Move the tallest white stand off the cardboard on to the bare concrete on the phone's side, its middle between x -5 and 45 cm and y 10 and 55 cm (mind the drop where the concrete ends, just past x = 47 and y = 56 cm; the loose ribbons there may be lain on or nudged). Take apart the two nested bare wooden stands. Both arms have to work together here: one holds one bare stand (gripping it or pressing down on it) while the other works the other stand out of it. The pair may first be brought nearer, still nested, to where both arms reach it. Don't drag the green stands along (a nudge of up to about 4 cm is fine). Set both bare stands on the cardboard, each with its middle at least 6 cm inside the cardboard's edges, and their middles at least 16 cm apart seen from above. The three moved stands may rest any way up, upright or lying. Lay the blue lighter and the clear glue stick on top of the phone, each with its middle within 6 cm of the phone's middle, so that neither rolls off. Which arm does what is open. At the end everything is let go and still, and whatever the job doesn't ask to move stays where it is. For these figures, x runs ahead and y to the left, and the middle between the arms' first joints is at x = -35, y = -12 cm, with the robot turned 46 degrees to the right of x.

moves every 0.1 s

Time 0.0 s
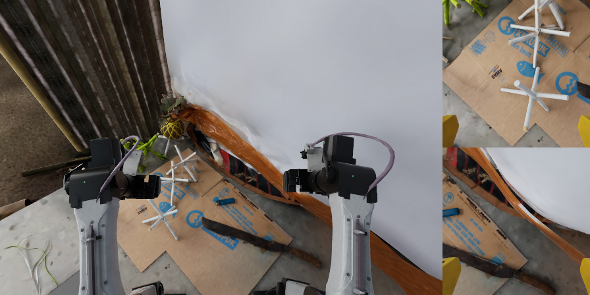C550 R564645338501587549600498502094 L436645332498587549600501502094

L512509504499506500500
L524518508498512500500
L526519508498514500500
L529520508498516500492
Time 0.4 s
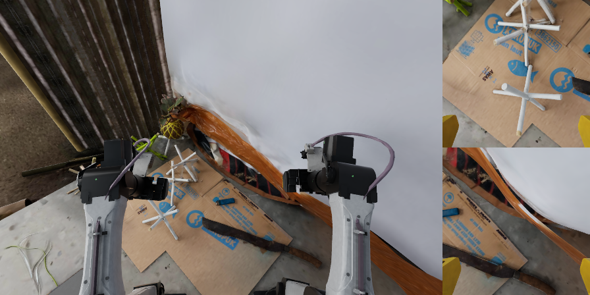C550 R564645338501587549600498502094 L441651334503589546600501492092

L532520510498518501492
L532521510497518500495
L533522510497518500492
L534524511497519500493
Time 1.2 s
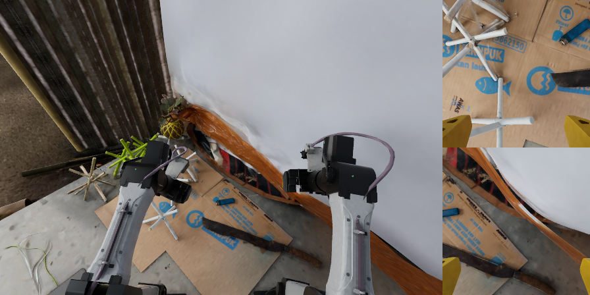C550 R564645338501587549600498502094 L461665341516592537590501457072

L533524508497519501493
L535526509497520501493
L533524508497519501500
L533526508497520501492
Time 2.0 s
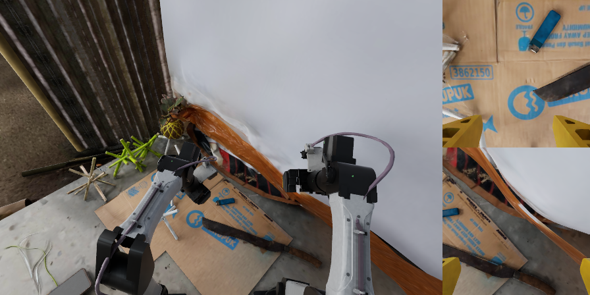C550 R564645338501587549600498502094 L480682348523595523569501428053

L532526507498520501500
L533524509499520500500
L534522511501521500500
L533519512501520500500
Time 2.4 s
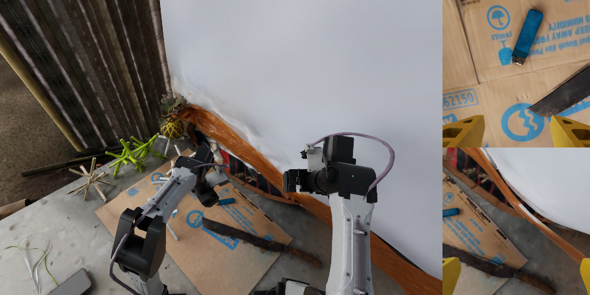C550 R564645338501587549600498502094 L489693350523596514554499416051

L533520513501520500500
L533519514502520499500
L532519513502520499500
L524511509502515499500
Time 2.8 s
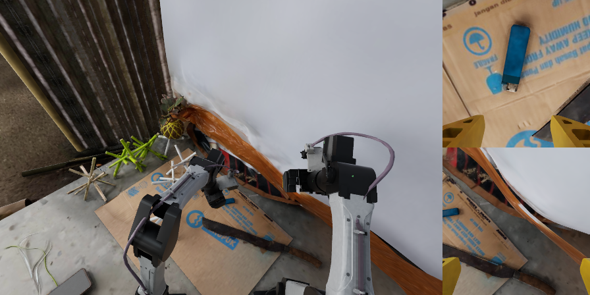C550 R564645338501587549600498502094 L497702352523597507538498408051

L520509508502512498500
L518507509503509497500
L518509509502509497500
L517510506501508498500
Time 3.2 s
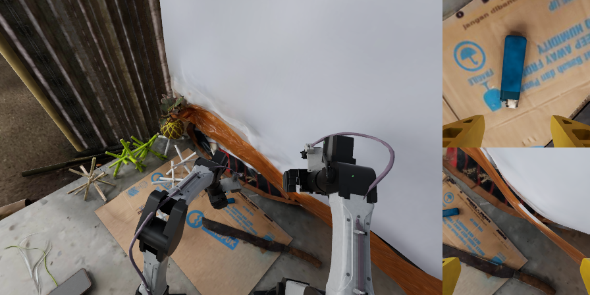C550 R564645338501587549600498502094 L499706354523597506531498405051

L516508506501507498500
L516505507502506497500
L515503507502506497500
L514503507502505497500
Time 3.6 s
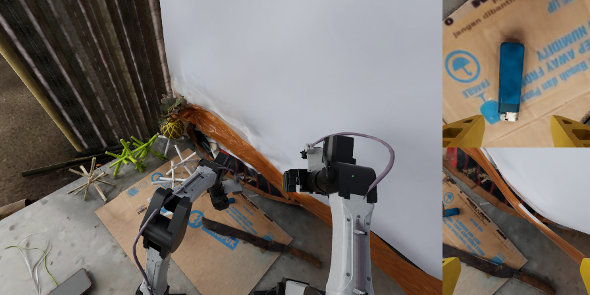C550 R564645338501587549600498502094 L501710354522597505527498404051

L514503506502505498500
L514503506502505497500
L513501505502504497500
L511498505502504497500
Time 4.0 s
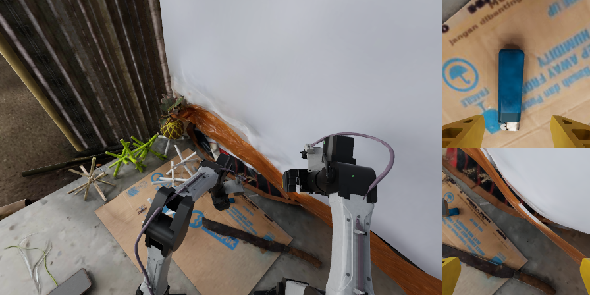C550 R564645338501587549600498502094 L502711355523597505525499403051

L510497505501503498500
L510497504501503498500
L509497504501503498500
L508498503501502498500
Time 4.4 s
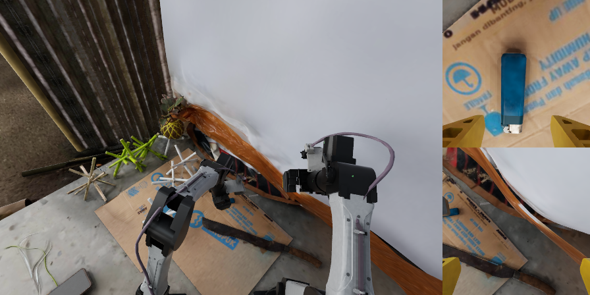C550 R564645338501587549600498502094 L503711355523597505524500403051

L507498502
L505499501
L503499501
hold
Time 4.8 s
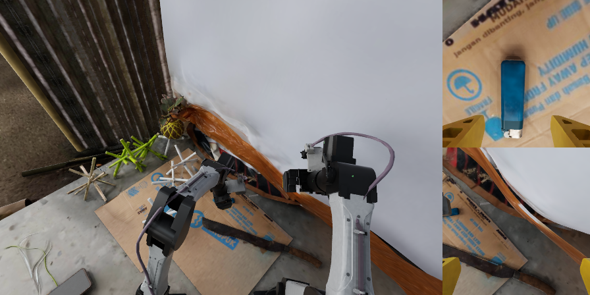C550 R564645338501587549600498502094 L505711356524597505523500403051

hold
hold
L504508503500501500500
L509516506
L509520505500502500500
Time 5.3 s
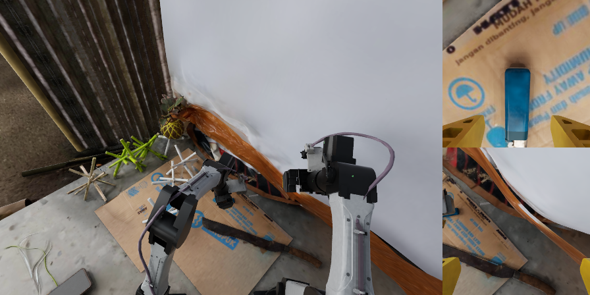C550 R564645338501587549600498502094 L507714357525597505522500402051

L506519502
L503513501
L501511500
L500508498
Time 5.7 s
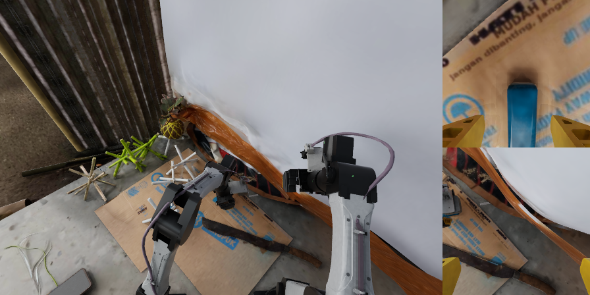C550 R564645338501587549600498502094 L508717359525597506521501402051

L499506496
L498505495
L498505495
L498506496
L498507496
L497507495498500501460
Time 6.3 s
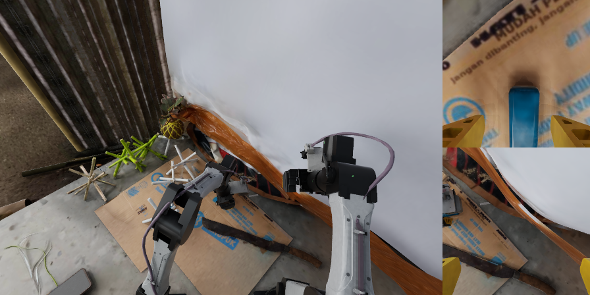C550 R564645338501587549600498502094 L509718359526596506521501402040

L497507494498500501460
L497506494498500501478
L497506494498500501487
L497506494498500501487
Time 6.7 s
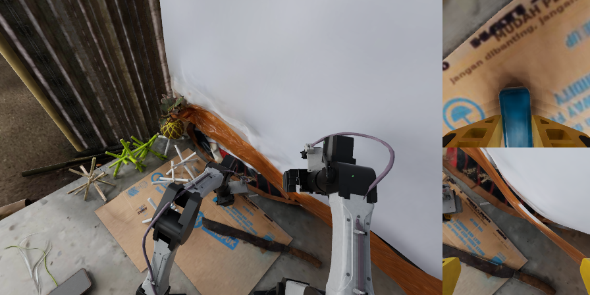C550 R564645338501587549600498502094 L509718359526596506521501402022

L497506495498500501487
L497499495
L497492495
L496481496
L496470497
L496453501
L497438508505500497490
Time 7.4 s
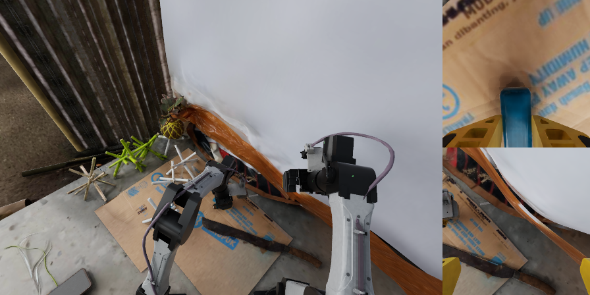C550 R564645338501587549600498502094 L506716353521598496521492402021

L501442515509500495490
L504452516510500495490
L502465513508499496490
L500473510506499497490
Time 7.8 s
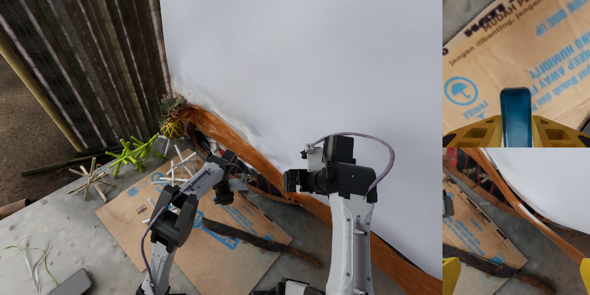C550 R564645338501587549600498502094 L507708355523597499520495402021

L500474510506499497490
L500474510506499497490
L500477509506499497490
L499482507505499498490
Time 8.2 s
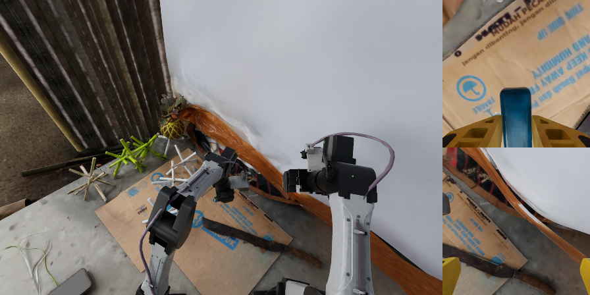C550 R564645338501587549600498502094 L507703356524597503520498402021

L498491504
L498499502
L499503500
L499503500
L499503500
L499503500
L499503500
L499503500
L499503500
L499503500
L500502500
L491496490499495500490
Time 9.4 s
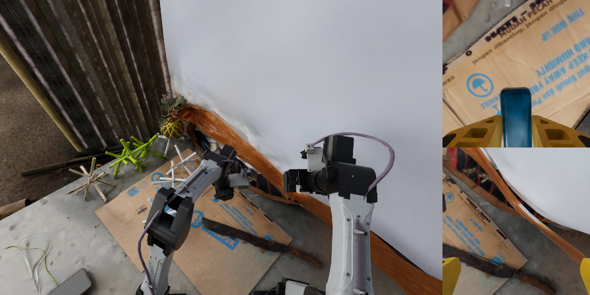C550 R564645338501587549600498502094 L507701357525597505520500402021

L482489480499490500490
L477485475499487500490
L476477475501484499490
L475477474502483499490
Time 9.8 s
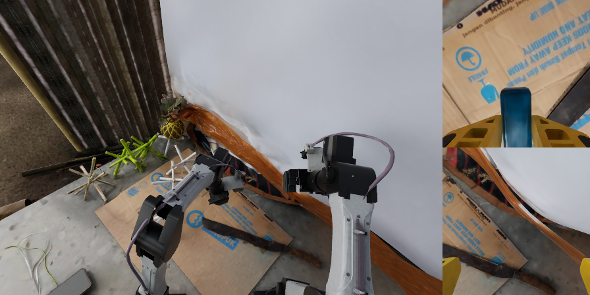C550 R564645338501587549600498502094 L500696349524597507531499405021

L472480471501482499490
L480488479500486500490
L480489480500485500490
L476490475498484500490
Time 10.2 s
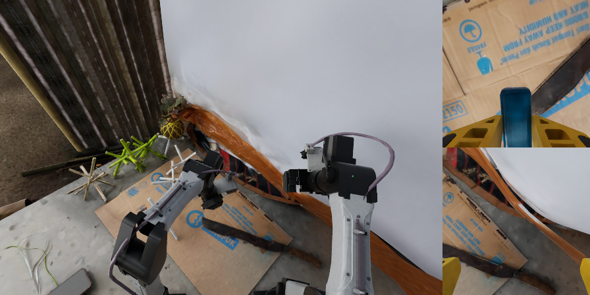C550 R564645338501587549600498502094 L493690342523597512544501410021

L470487469498482500490
L478488478499486500490
L478489478499485500490
L474492475498484500490
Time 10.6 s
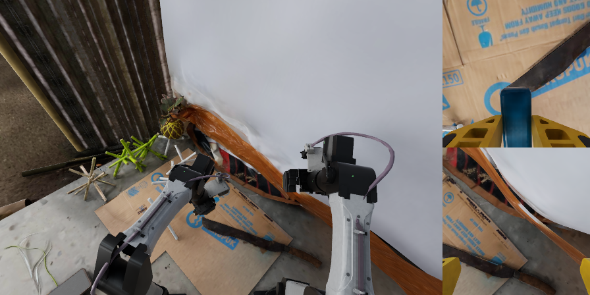C550 R564645338501587549600498502094 L486684335522596516556501417021

L468490470497482501490
L477491479499486500490
L476494481499486500490
L471498477497485501490
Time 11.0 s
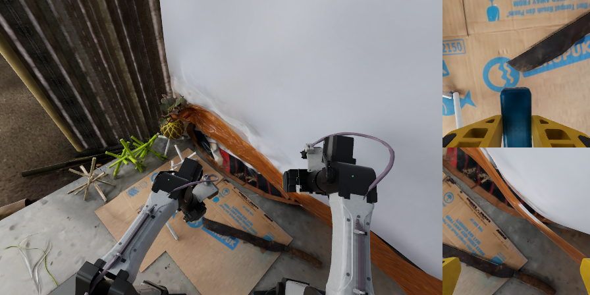C550 R564645338501587549600498502094 L477679328520596519567501426021

L465496472497483501490
L476496481499487500490
L474499482499487500490
L470504479498486500490
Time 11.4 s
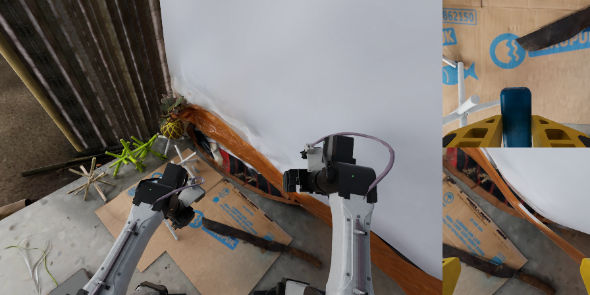C550 R564645338501587549600498502094 L468676322517596522578501437021

L463504474497484501490
L475503481498488500490
L474506483498488500490
L470510481497487500490
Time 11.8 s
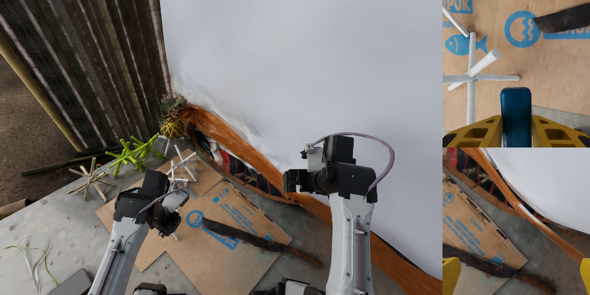C550 R564645338501587549600498502094 L457674316513596525587501450021

L464511477497486500490
L476508483498491500490
L477511483498492499490
L474514481497491499490
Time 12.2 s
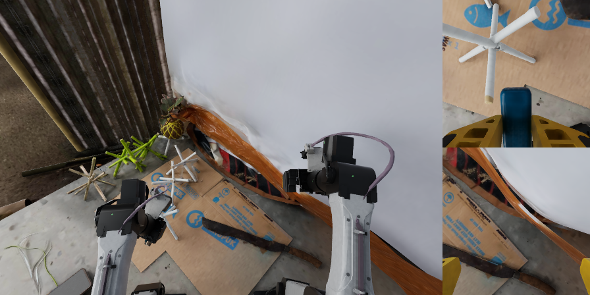C550 R564645338501587549600498502094 L446675311508596527594502465021

L468516477497489498490
L480512484498494498490
L481514485498495498490
L478516483498493497490
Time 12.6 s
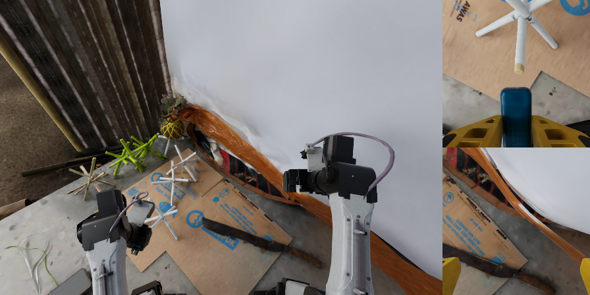C550 R564645338501587549600498502094 L435677305503596527598503479021

L471518480498490497490
L482514486499495497490
L482515487500495497490
L478517486500493497490
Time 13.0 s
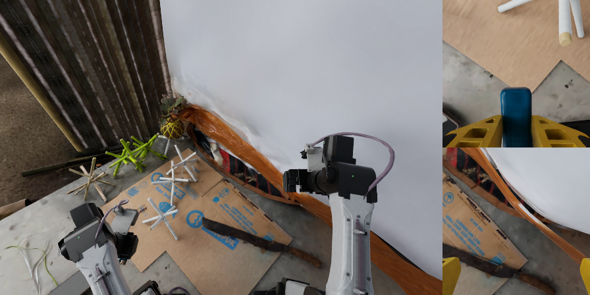C550 R564645338501587549600498502094 L425680299500597526600502493021

L471520483500490497490
L481517489500495497490
L482518490500495497490
L478519489501493497490
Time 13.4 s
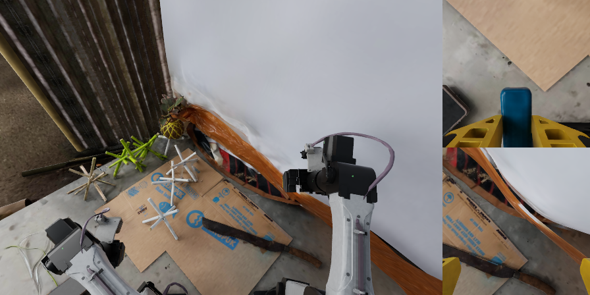C550 R564645338501587549600498502094 L415684293496597526600503506021

L471522485501489497490
L482519489500494496490
L483519489500494496490
L478520488501492496490
